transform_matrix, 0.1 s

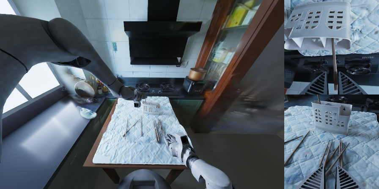R 378 -160 123, 81 19 -56, 22 -97 0, 20. L 717 -8 235, 74 -33 -59, 33 94 -11, 19. Base. Camera 54 23 699, 84 0 -55, 0 -100 0
right matrix: 0.542 0.225 0.810 0.378 0.127 -0.974 0.185 -0.160 0.831 0.002 -0.556 0.123; gripper: 0.020
left matrix: -0.584 0.334 0.740 0.717 0.115 0.936 -0.332 -0.008 -0.804 -0.108 -0.585 0.235; gripper: 0.019
base: 0.000 0.000 0.000

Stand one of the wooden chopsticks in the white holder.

right matrix: 0.542 0.224 0.810 0.378 0.126 -0.975 0.185 -0.160 0.831 0.002 -0.556 0.123
left matrix: -0.591 0.336 0.733 0.705 0.121 0.936 -0.331 -0.003 -0.797 -0.107 -0.594 0.237; gripper: 0.020
